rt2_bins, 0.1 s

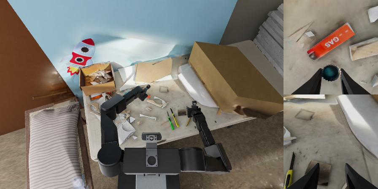R 449 -321 108, 79 18 -58, 22 -98 0, 41. L 569 58 36, 14 -12 -98, -69 -72 -2, 30. Camera -110 25 1355, 47 3 -88, 2 -100 -2

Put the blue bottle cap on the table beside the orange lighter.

0 128 128 128 128 128 128 148 129 128 126 128 128 128 207
